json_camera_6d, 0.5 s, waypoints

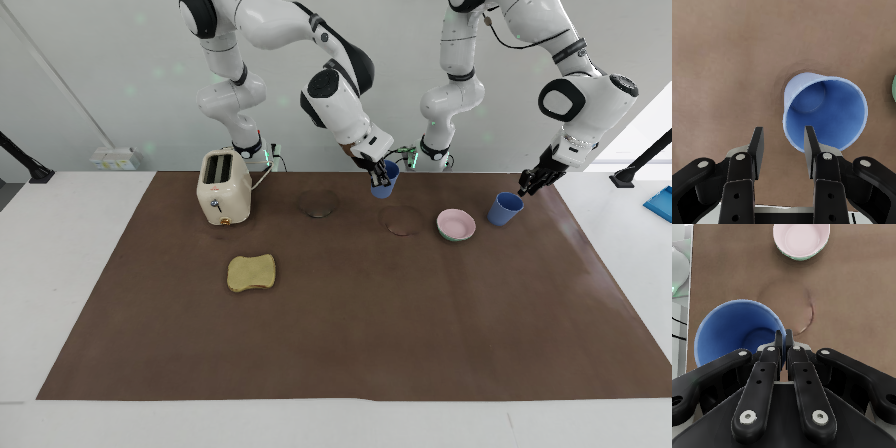R 142 -119 800, 50 43 75, -2 87 -49, 5. L 606 -102 894, -10 61 79, -97 11 -20, 36. Camera 790, 1 -59 -81
{"right": {"position": [0.142, -0.119, 0.800], "rotation": [0.867, -0.229, -0.443, -0.020, 0.871, -0.491], "gripper": 0.005}, "left": {"position": [0.606, -0.102, 0.894], "rotation": [0.208, 0.788, -0.579, -0.973, 0.109, -0.201], "gripper": 0.036}}

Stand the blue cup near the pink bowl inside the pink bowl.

{"right": {"position": [0.142, -0.120, 0.800], "rotation": [0.867, -0.230, -0.441, -0.018, 0.872, -0.489], "gripper": 0.000}, "left": {"position": [0.601, -0.071, 0.928], "rotation": [0.206, 0.792, -0.575, -0.974, 0.106, -0.202], "gripper": 0.036}}
